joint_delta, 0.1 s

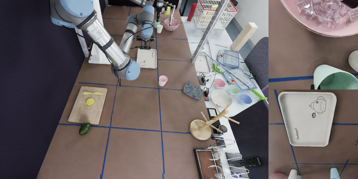R joints 47 -41 107 -249 225 -2, 438 -107 300, 1 69 -72, -100 1 -1, 88. L joints -72 -107 -69 -118 -139 -29, 617 650 89, 0 -12 -99, -1 -99 12, 6. Camera 380 -1115 1004, -1 56 -83, 100 5 2

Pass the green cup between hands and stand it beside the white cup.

R500500500500500500499 L504499506491502496494
